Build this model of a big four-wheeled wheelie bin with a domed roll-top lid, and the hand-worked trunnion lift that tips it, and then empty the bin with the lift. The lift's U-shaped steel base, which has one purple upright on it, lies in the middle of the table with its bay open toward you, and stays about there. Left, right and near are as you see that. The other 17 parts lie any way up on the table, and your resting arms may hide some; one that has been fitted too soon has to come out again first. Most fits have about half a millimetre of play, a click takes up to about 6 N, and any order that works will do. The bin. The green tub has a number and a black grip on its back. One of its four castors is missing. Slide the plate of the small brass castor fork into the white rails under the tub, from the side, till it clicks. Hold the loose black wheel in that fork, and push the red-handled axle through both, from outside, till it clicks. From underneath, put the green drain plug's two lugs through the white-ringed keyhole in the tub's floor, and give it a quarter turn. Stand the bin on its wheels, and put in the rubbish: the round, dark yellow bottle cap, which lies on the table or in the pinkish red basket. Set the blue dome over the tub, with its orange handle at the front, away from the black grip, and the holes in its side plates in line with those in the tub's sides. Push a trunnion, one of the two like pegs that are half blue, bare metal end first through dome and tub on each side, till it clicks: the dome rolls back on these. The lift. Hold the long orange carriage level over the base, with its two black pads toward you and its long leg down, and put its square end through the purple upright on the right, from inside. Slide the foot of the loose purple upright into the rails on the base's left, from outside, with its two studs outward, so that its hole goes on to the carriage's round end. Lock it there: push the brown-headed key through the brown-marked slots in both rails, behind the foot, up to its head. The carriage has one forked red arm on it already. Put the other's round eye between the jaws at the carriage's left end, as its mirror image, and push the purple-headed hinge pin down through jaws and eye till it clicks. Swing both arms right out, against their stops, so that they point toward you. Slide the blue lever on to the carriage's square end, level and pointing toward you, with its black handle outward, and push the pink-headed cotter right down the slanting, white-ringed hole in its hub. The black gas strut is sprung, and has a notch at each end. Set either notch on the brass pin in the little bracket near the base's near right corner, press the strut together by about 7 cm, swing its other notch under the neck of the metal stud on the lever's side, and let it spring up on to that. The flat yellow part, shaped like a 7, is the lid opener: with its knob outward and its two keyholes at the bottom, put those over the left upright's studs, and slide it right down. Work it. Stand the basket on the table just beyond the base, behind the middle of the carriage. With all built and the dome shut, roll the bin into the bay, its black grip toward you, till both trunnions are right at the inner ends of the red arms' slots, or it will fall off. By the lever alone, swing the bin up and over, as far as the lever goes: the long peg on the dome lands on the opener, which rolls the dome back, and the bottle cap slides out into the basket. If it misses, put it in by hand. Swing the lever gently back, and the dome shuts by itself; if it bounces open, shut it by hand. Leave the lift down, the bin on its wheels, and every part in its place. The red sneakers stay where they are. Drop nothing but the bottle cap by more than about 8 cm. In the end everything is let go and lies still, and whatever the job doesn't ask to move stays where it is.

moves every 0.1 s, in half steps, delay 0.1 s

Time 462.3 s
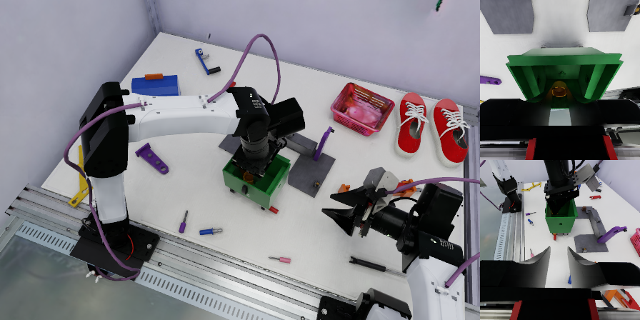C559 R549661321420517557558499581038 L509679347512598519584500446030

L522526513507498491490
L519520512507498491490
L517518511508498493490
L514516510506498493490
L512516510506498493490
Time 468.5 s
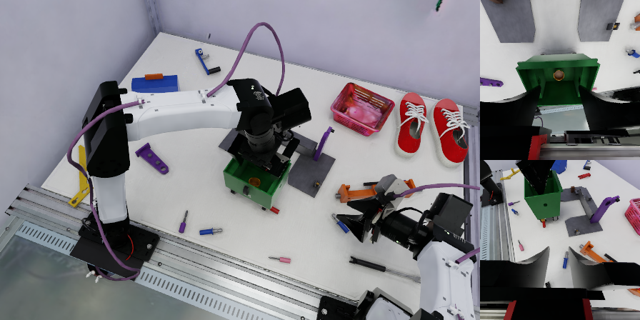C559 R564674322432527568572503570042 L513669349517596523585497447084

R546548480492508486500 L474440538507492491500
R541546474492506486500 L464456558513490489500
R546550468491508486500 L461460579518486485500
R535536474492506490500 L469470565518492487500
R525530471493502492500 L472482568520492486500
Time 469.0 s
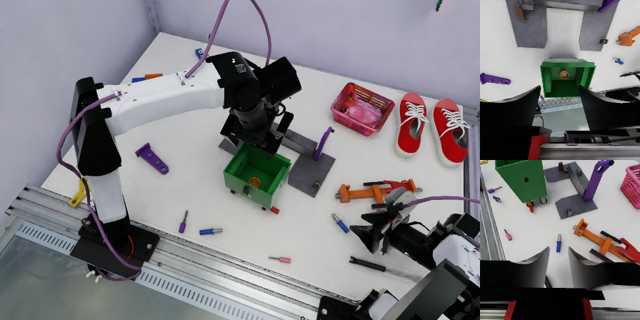C559 R573685318440535572578505562042 L509659359522593529589493455084

R520528469493502494500 L473494575523492487500
R524532461492504497500 L470500590524490484500
R516524468495502498500 L478498577523492487500
R503520475496498500500 L479496579525492486500
R495516481497496499500 L478500577527494486500
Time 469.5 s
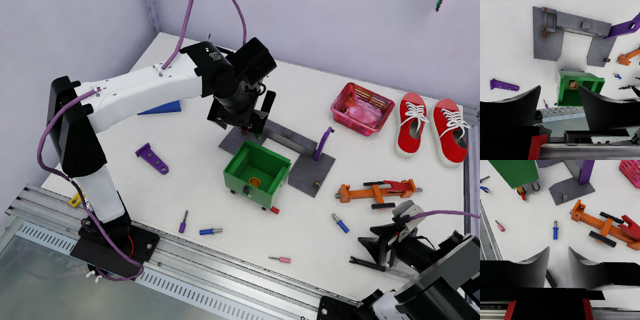C559 R578690313444538574581505558042 L503659372526588539592490461084

R493520481496498501500 L469508589529490487500
R491518482495500504500 L473504576525492488500
R485516489496500506500 L472498577527492487500
R480512497495498504500 L470496578530492489500
R478512504 L455500585532490488500
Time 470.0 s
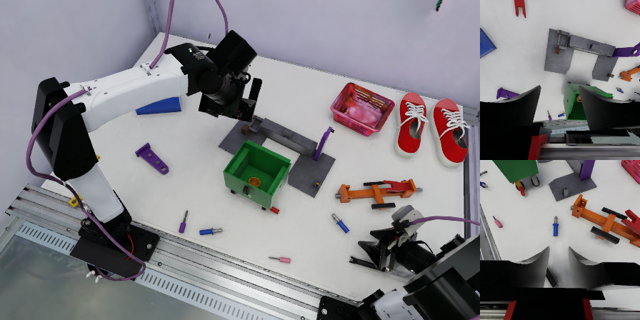C559 R578692312444538574581505558042 L498661382527583548593489466084

R482508503 L464496574528490489500
R484504502 L461492573531490491500
R488504502496502506500 L459490571531490492500
R484504502497500508500 L446494576533488492500
R483504500497500508500 L452492565529490493500
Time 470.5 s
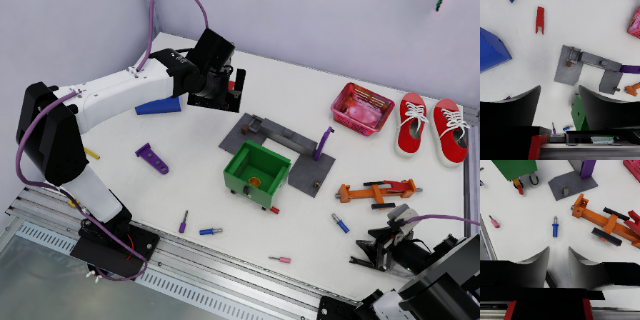C559 R577693314445539574581504559042 L488663395526575560596488473084

R485502499498500507500 L449490564532490494500
R484500497498500507500 L447488563533490496500
R484498497498498507500 L434490568535486497500
R484498497498498507500 L445488557531488497500
R484498497498498507500 L441484554533488498500
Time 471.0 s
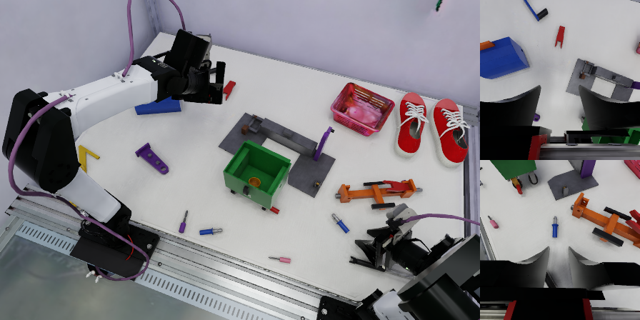C559 R577694314445539574581504558042 L476664405521567571598490481084

R484498497498498507500 L438482551533488498500
R484498497498498507500 L422484553536484499500
R485498495498500507500 L434484546532486501500
R486498497498500507500 L438488545533486502500
R486498497498500507500 L437494548533486502500
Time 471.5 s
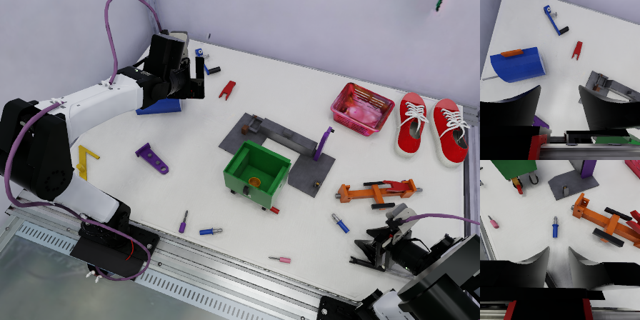C559 R577694314445539574581504559042 L465664411515559580599491488084

R488496496498500505500 L421502551536482504500
R488496496 L435496544531484503500
R488496496 L439498542534486504500
R488498496 L441500542536486504500
R486500497498498507500 L440510538534486504500
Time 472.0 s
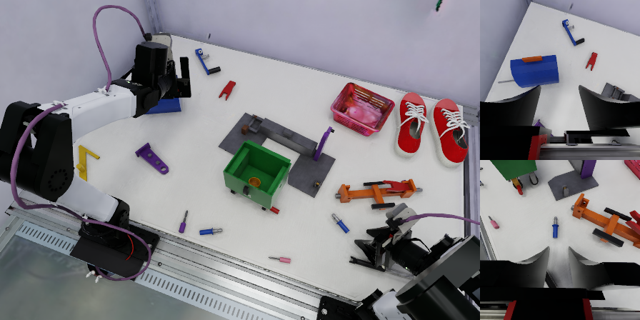C559 R577694314445539574581504558042 L453667417506547588600494497084

R486500497498498507500 L432514534530482506500
R488500496498498507500 L441508531530484506500
R488500496498500507500 L447508524526486507500
R488500496498500507500 L454508524524488506500
R488498496 L462506525520492507500
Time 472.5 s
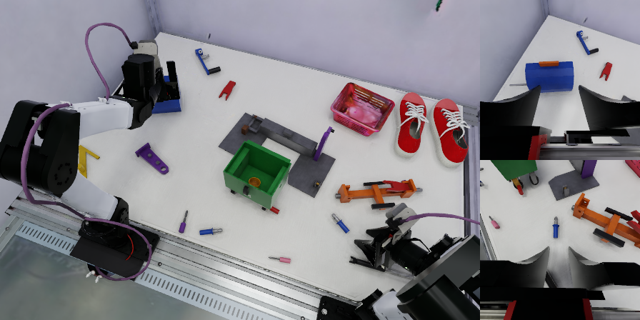C559 R577694314445539573581505559042 L442671421496538593600496506084

R488498496 L469506525517494506500
R488498496 L475506518515494505500
R488498496 L480506516512496504500
R488498496 L487506516510498503500
R489498498 L487508518508498503500
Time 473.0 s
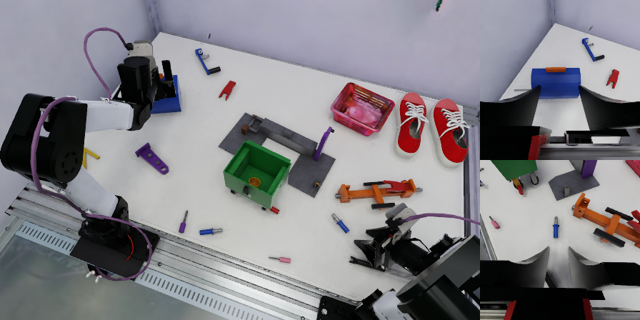C559 R576694314444539573581505559042 L439672424493533594600496508084

R491498499 L490508512506498504500
R494496500 L492502514506500504500
R496496500 L493496515508500503500
R496496500 L493492515508500503500
R496496500 L495490515509500501500
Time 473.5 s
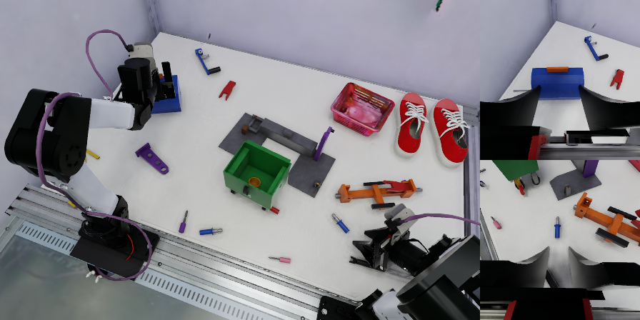C559 R576694313444539573581506559042 L438675425492534594600498509084

R496496501 L497486514509500501500
R496496501 L499484513511500500500
R496496501 L499484513511500500500
R496496501 L499484513509500501500
R496496501 L499486513509500501500
R496496501 L499486513509500501500
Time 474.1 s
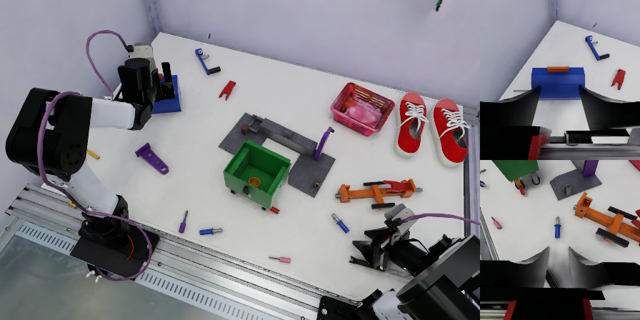C559 R575694313444539573581507559042 L438675426492534594600498509084

R498496501 L499486513509500501500
R498496501 L497486514509500501500
R498496501 L499486513509500501500
R498496501 L498486511509500501500
R498496501 L497486510509500501500
L497486510507500502500
L497488510507500502500
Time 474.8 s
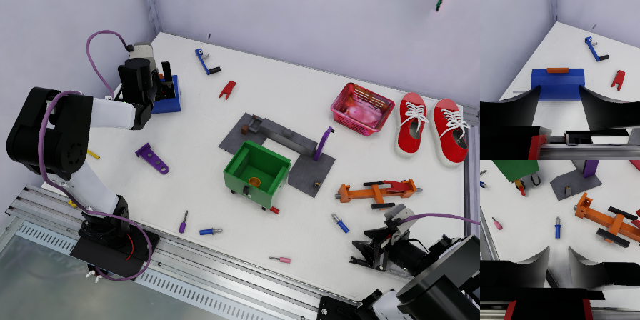C559 R575694313444539573581507559042 L438675426492533594600497509084

L497488508507500502500
L497490508507500502500
L497488508507500502500
L497490508507500502500
L497490508507500502500
L497490508507500502500
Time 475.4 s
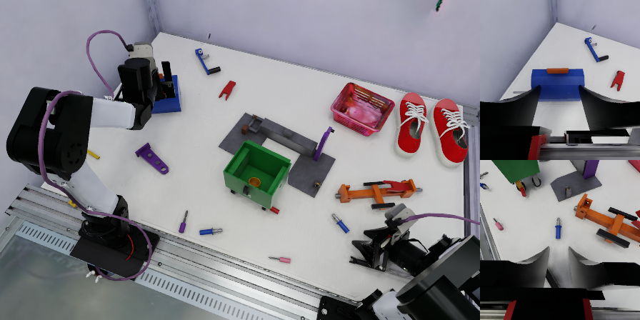C559 R575694313443538573581508558042 L438674426492532594600497509084

L497490508505500502500
L497492508
L496492506
L496492506
R497500503 L496492506
R494500507502500499500 L496492506
R487500511504502500500 L496492506
R487502516506504500500 L496492506
R488506524504504500500 L496492506
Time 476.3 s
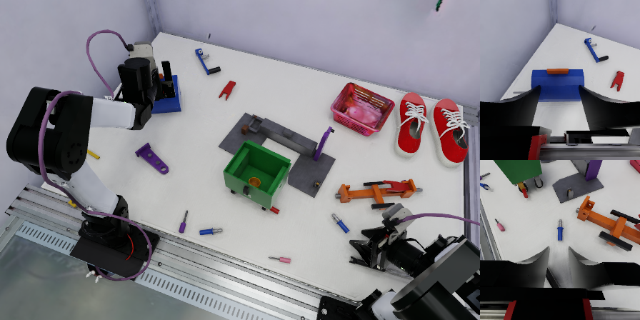C559 R573693314443537573580507559042 L438674426492532594600498509084

R491510531 L498492505
R500508528 L498494505
R504508528502506499500 L500496504
R509506529503508497500 L501498504
R505506526503506497500
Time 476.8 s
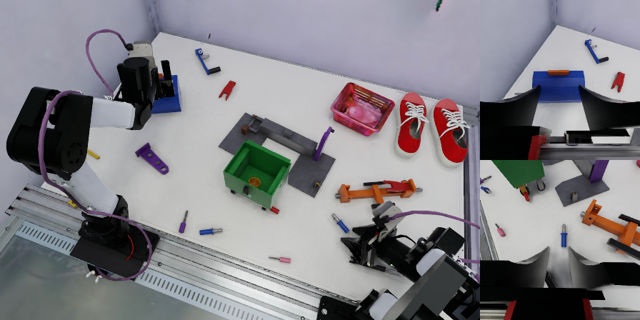C559 R568695316442536573580509559042 L437674427492531595600498509084

R505506526502506495500
R510506526502506495500
R511506524502506493500 L501496502
R515508522502506493500
R517510521501506491500
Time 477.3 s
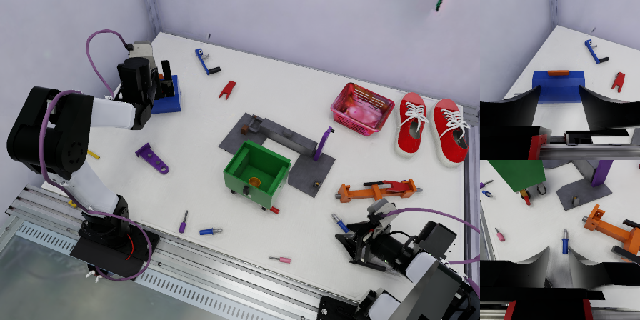C559 R566696319441534573579509560042 L437674427492531595600498509084

R515510518499506492500
R514512514499506492500
R516512513498508490500
R517512511498508490500
R519510510496508491500
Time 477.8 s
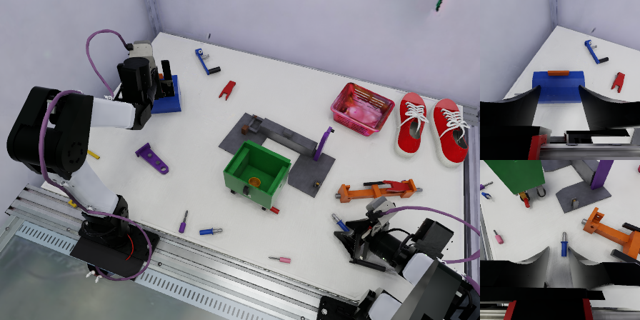C559 R565696320441533573579509560042 L437673427492530595600498509084

R521508509498508490500
R521508509498506490500
R521508509498506490500
R521508509498506490500
R521508509498506490500
R521508509498506490500
R521508509498506490500
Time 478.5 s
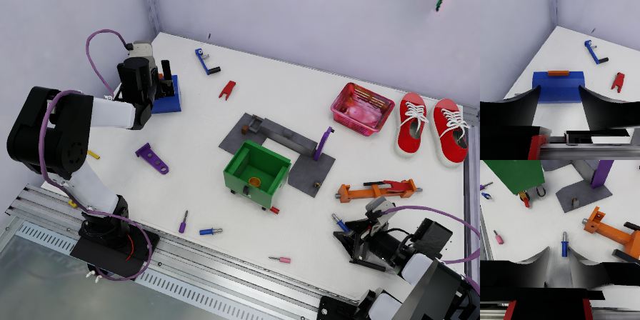C559 R565696320441534573580510560042 L437673427492530595600498509084

R519506510500506489500
R517504511501504491500
R514502508502504493500
R508500505
R506500504
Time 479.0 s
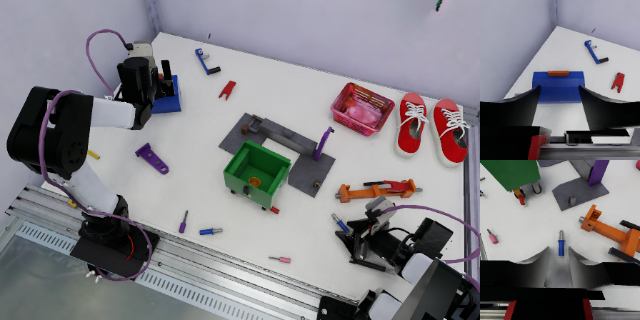C559 R567697321443536574581507558042 L437673427492530595600498509084

R506500504
R505500502
R505500502
R505500502
R505500502
R505500502
R503500503
R505500502
R503500503
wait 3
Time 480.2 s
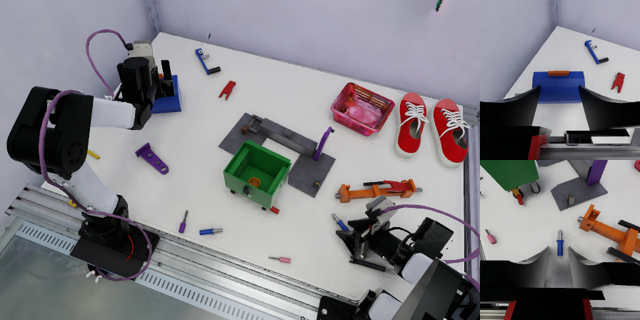C559 R568697321444536575581506558042 L437673427492530595600498509084

hold
R503500501500500500460
R500500500500500500460
R500500500500500500471
R500500500500500500490
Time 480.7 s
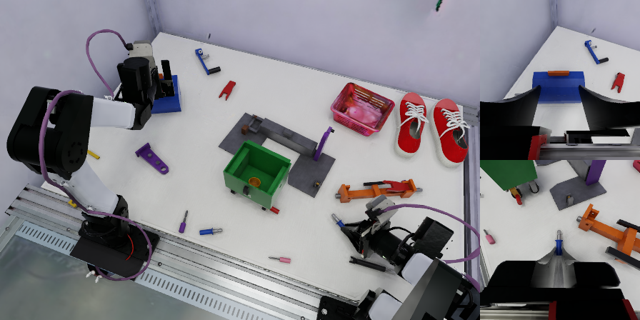C559 R568697321445536575582506557011 L437673427492530595600498509084

R500500500500500500490
R499500498500500500490
R499500498
R499500498
R498500501
R497500499
R498480501 L501500502
R498462501 L501502502502502499500
R503436507499500498490
R510418515499500496490
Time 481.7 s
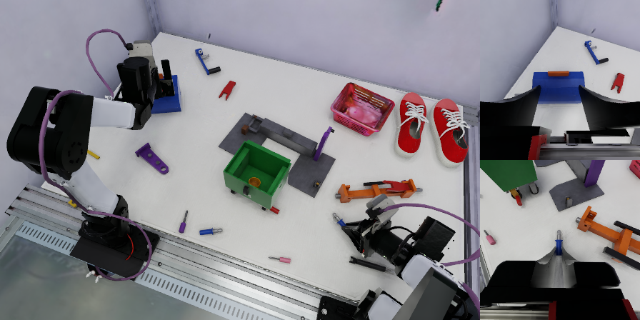C559 R569693322446536576582502557011 L437673428492529595600498509084

R508430514493500498490 L500506500
R508438516490504495490 L501508497
R509444518486506490490 L501510497
R518434525489510483490 L501510497
R519446521492508486490 L501510497
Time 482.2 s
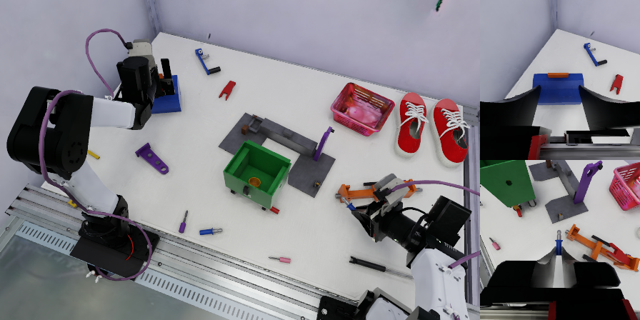C559 R571680327449540576582496557012 L437672428492528596600498509084

R521446522494512485490 L501510497
R519448523494514485490 L501510497
R518444525496514484490 L501510497
R520432529504516481490 L501510497
R520438524503516484490 L501510497
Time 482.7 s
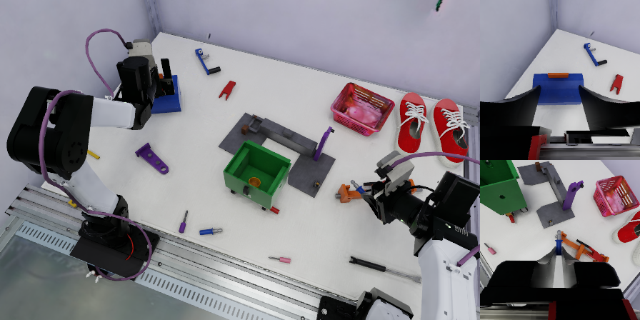C559 R574669332459546579584486552012 L437672428492528596600498509084

R516446520501514487490 L499510498
R515450516502512489490 L499508496
R513456512503512490490 L499506496
R510462509503510492490 L500504496
R507466508503508492490 L500506496
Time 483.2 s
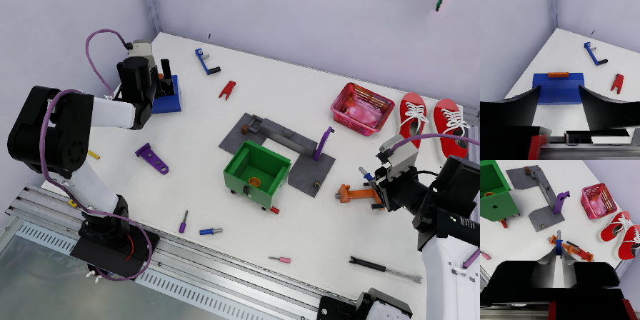C559 R576660335468548582586478546012 L437673428492529595600498509084

R508466510504506494490 L499504496
R507466508504506494490 L500506496
R507466508505506496490 L499504496
R505470507505504496490 L499504496
R503472507505504496490 L500504496
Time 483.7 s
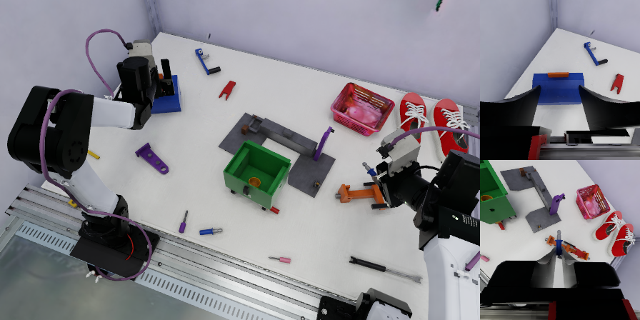C559 R577657336472548583587475543012 L437673428492529595600498509084

R503472507505504496490 L499504496
R503474507505502496490 L499504496
R504476505506502498490 L499504496
R504480505 L500504496
R501480504 L500504496
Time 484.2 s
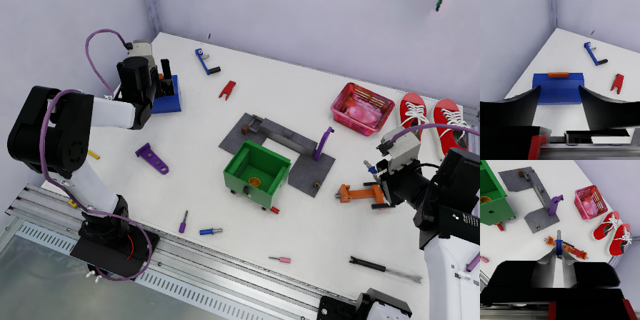C559 R577656336473548584587474543012 L437673428492529595600498509084

R502482506 L500504496
R502482506 L500504496
R502482506 L500504496
R502482506 L500504496
R502482506 L500504496
R502482506 L500504496
R501486504 L501504497
R501492502
hold
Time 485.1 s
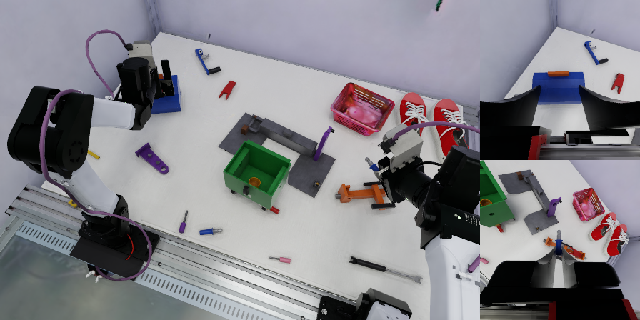C559 R578654337474547584587473542011 L437673428492529595600498509084

hold
L500502504
L500504511
L497506520
L494508530
L493504539501498502500
L494490547
L498478546508498499500
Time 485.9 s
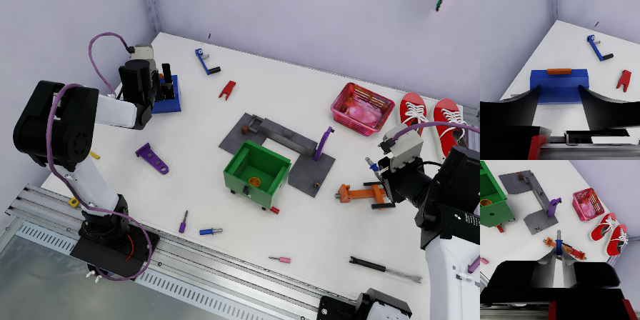C559 R578654337474547584587473542011 L437678429492533594600499509084

L498478539508498499500
L496482536508498499500
L496484536506500500500
L496486534
L497490531
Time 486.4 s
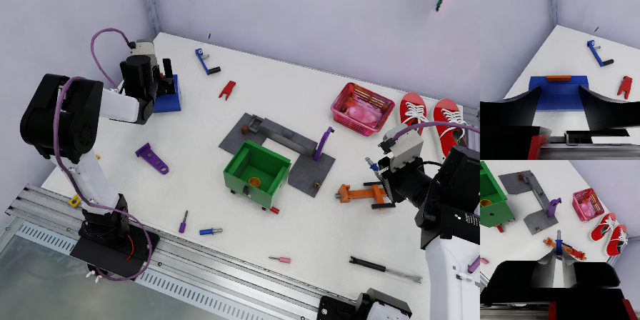C559 R578654337474547585587473542011 L436677434492531595600499509084

L497492527
L497492525
L497492520
L498492518
L497492516
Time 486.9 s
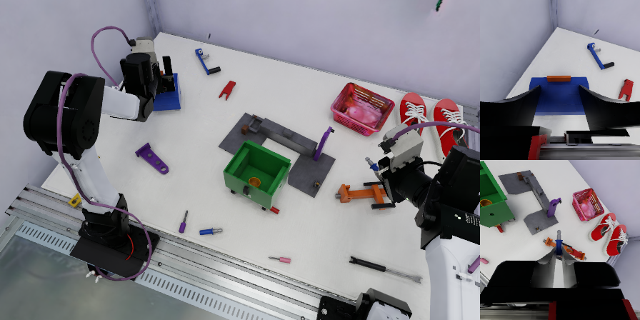C559 R578654337474547585587473542011 L436677436492530595600499509084

L499492515
L499492513
L497492514
L499492513
L499492513
L499492513
L499492513
L497492514
L498494511
L497496508
L500496504
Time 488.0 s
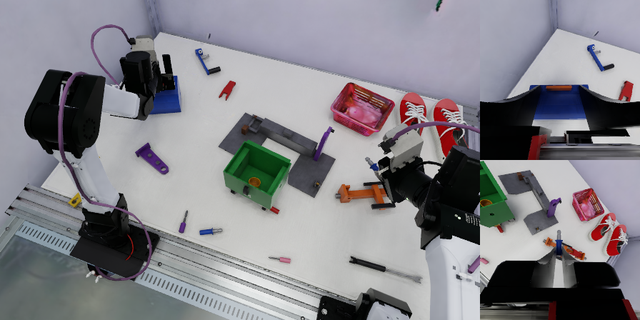C559 R578654337474547585587473542011 L436677437492530595600499509084

L500496504
L500496504
L500496504
L500496504
L500496504
L500498504
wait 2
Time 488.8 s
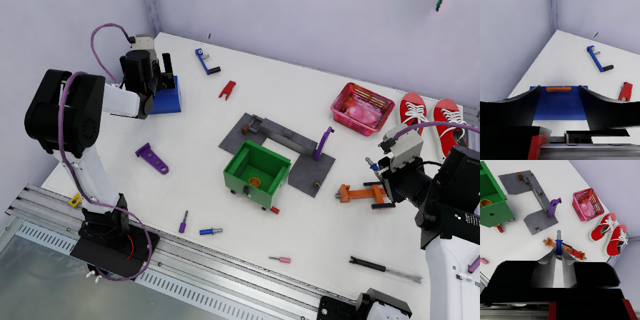C559 R578654337474547585587473542011 L436676438492529595600499509084

hold
hold
hold
L500500500500500500460
L500500500500500500460
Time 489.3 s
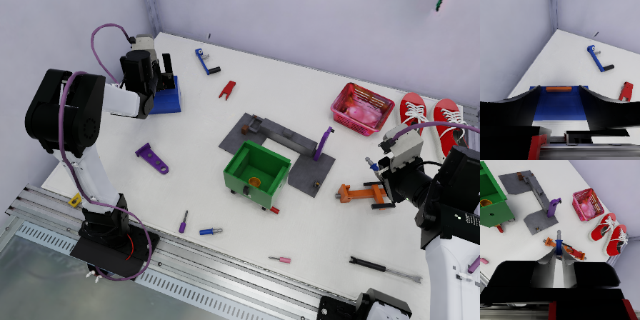C559 R578654337474547585587473542011 L436676438492530595600499509074

L500498500500500500460
L500500500500500500460
L500498500500500500460
L500500500500500500460
hold
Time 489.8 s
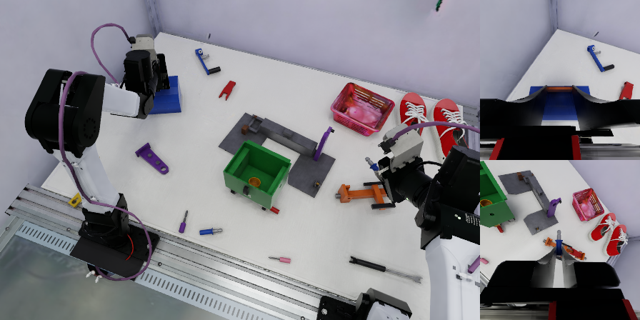C559 R578654337474547585587473542011 L436676438492530595600499509054

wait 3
L500482500
L500464500
L527446498495504498490
L554428496492510495490
L579418489491516493490
L595410485494518489490
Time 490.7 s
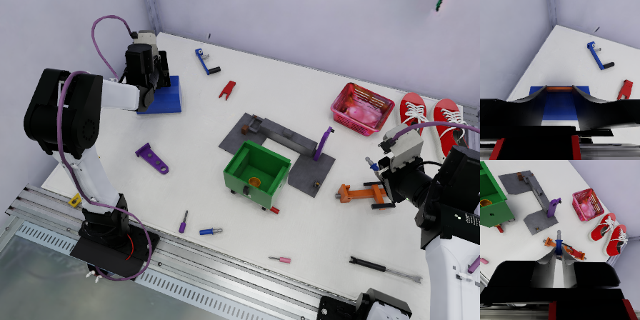C559 R578654337474546585587473542011 L440673439494537593600501506054

L598416478491518488490
L567440479494512489490
L560442473492510490490
L561438464492510490490
L575422461492512490490
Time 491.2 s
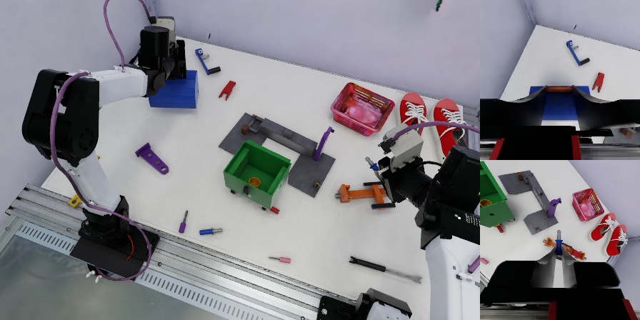C559 R578654337474546585587473542011 L453668436504545589600499496054

L565420469500510489490
L570410454496512489490
L573408438489514489490
L585398414484518491490
L592388399484520491490
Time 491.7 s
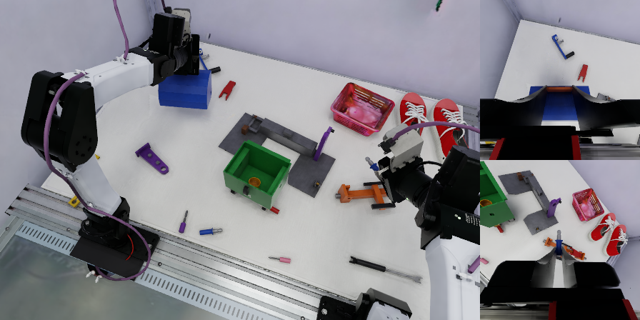C559 R578654337474546585587473542011 L466659430512553584599497487054

L572398391484518491490
L548416394483512494490
L531432401481510496490
L530444403480510499490
L538446402482510498490
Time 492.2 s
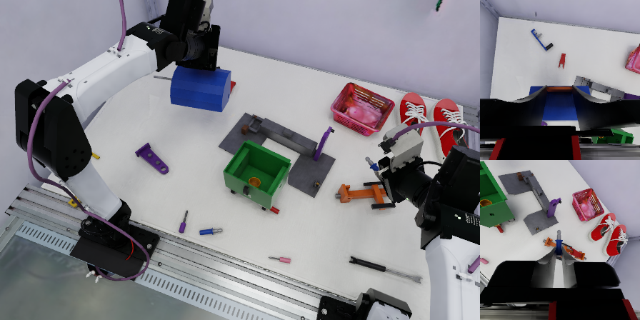C559 R578654337474546585587473542011 L481644413524562574596495474054

L538448404484510497490
L548462411484510497490
L555476419485508499490
L562490427485506501490
L545502451490502502490
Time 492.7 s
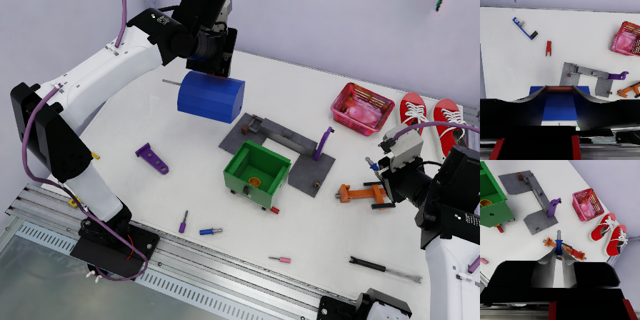C559 R578654337474546585587473542011 L492637398531569565593492464054

L542512454489500504490
L541510450489498506490
L553500441491500505490
L563498429491504505490
L557502425492504507490
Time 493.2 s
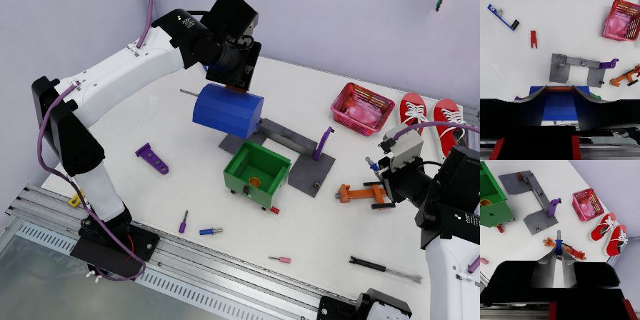C559 R578654337474546585587473542011 L504640387533575557590493457054

L548506428493502509490
L543506426493502511490
L540506425493502511490
L528504438495498510490
L521502443497498510490
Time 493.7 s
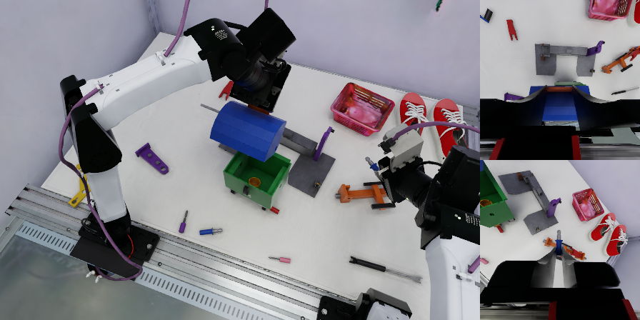C559 R578654337474546585587473542011 L516642373534580549586495450054

L511502451499496509490
L509500456501496508490
L507506461500496506490
L502508471502494506490
L499510479502494506490
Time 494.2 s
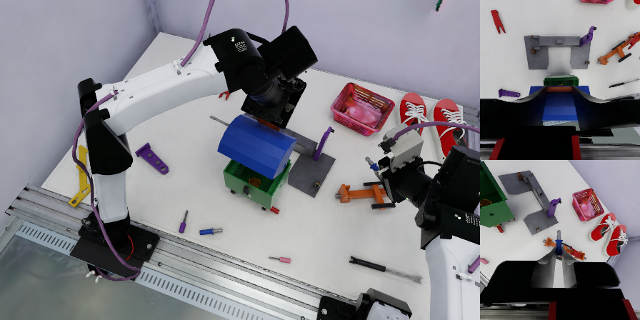C559 R578654337474546585587473542011 L520644364532583546585497447054

L497508486504494505490
L495512491504494505490
L492516497503492503490
L491522499503492503490
L491520499503492503490
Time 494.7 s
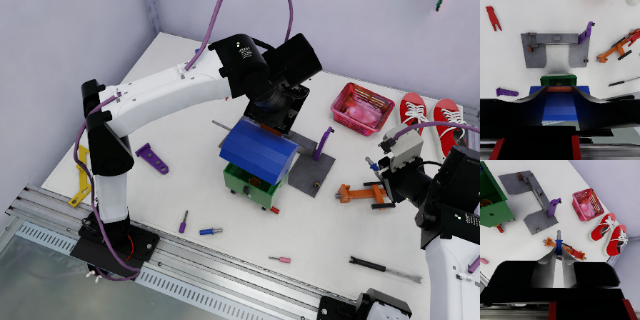C559 R578654337474546585587473542011 L521645362531584545585497447054

L492516501505494502490
L494508502506494500490
L494506502506494500490
L494502500506494500490
L494498500506494498490
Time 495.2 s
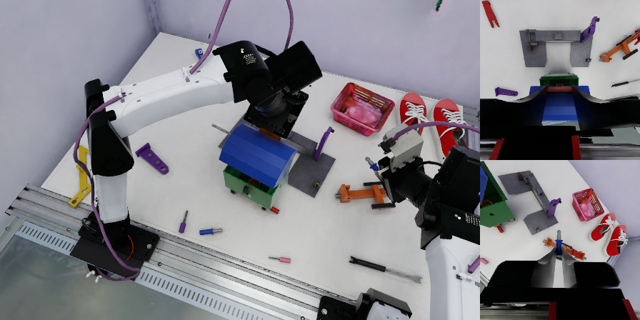C559 R578654337474546585587473542011 L521649362530584545585498447054

L492498501506494498490
L491498499506494500490
L491498499506494500490
L491494499506494500490
L491494499506494500490
